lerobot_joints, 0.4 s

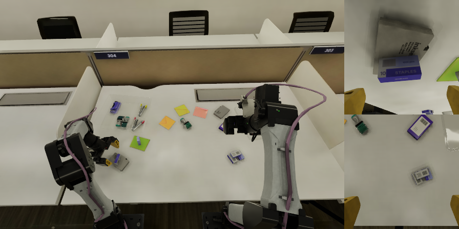R joints -12 78 97 -83 -6 -10, 279 -273 308, 45 1 -90, -1 -100 -2, 94. L joints 24 112 78 -71 23 -48, 296 293 70, -6 -45 -89, 97 -24 5, 81. Camera -82 -7 858, 62 0 -78, -2 -100 -2
{"right_j1.pos": -12.3, "right_j2.pos": 78.2, "right_j3.pos": 96.5, "right_j4.pos": -82.6, "right_j5.pos": -6.2, "right_j6.pos": -10.2, "right_grip.pos": 100, "left_j1.pos": 24.2, "left_j2.pos": 112.0, "left_j3.pos": 78.1, "left_j4.pos": -71.4, "left_j5.pos": 22.6, "left_j6.pos": -48.3, "left_grip.pos": 86}

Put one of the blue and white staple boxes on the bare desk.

{"right_j1.pos": -12.3, "right_j2.pos": 78.2, "right_j3.pos": 96.5, "right_j4.pos": -82.6, "right_j5.pos": -6.2, "right_j6.pos": -10.2, "right_grip.pos": 100, "left_j1.pos": 24.5, "left_j2.pos": 112.7, "left_j3.pos": 77.8, "left_j4.pos": -74.0, "left_j5.pos": 23.5, "left_j6.pos": -49.0, "left_grip.pos": 85}
